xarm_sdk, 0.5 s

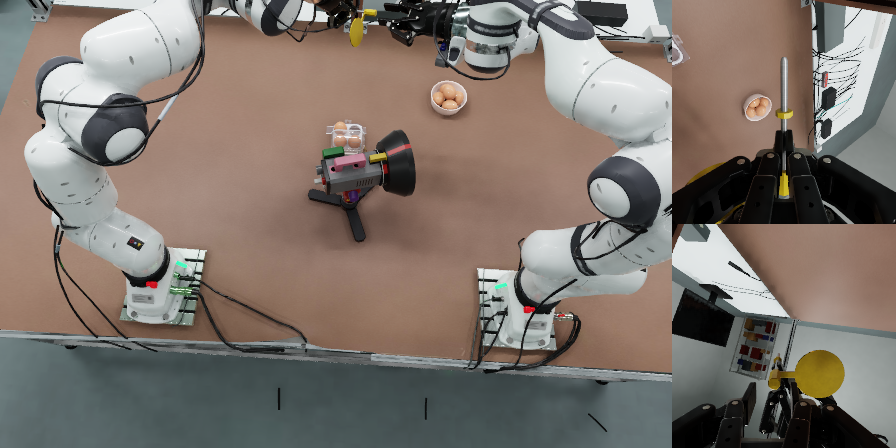R 555 -66 474, 38 88 -29, -92 33 -21, 38. L 585 15 455, 44 -45 -78, 81 -16 56, 5. Camera -302 10 1276, 36 1 -93, 6 -100 1
right.set_servo_cartesian([555.2, -66.1, 474.4, -144.0, 68.7, -75.5])
right.set_gripper_position(366)
left.set_servo_cartesian([585.1, 15.3, 454.7, 144.3, 17.3, 66.8])
left.set_gripper_position(51)

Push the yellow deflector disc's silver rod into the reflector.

right.set_servo_cartesian([563.1, -46.3, 467.8, -144.1, 68.1, -74.6])
right.set_gripper_position(364)
left.set_servo_cartesian([585.1, 15.3, 454.7, 144.3, 17.2, 66.7])
left.set_gripper_position(0)
